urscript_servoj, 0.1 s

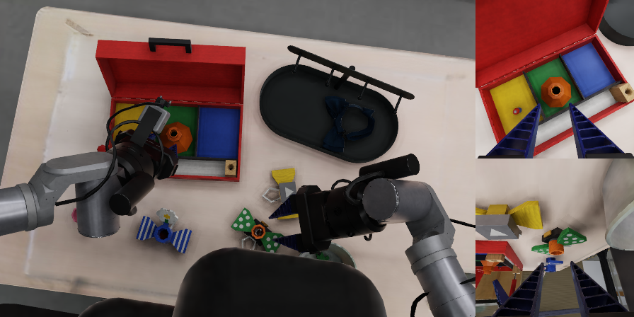R joints -18 -29 30 -81 -73 70 -3, 224 -53 70, -17 60 -78, -96 -28 0, 41. L joints -33 57 -71 -104 8 41 22, 362 187 80, 54 -20 -82, -35 -94 0, 44. Camera 137 10 1222, 18 2 -98, 14 -99 0
servoj([-0.3068, -0.5001, 0.5309, -1.4170, -1.2700, 1.2242, -0.0490]) # right
rq_move(154) # right
servoj([-0.5706, 0.9940, -1.2423, -1.8170, 0.1332, 0.7196, 0.3899]) # left
rq_move(148) # left

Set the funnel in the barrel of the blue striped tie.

rq_move(151) # right
servoj([-0.5625, 0.9787, -1.2394, -1.8007, 0.1131, 0.7127, 0.3843]) # left
rq_move(147) # left
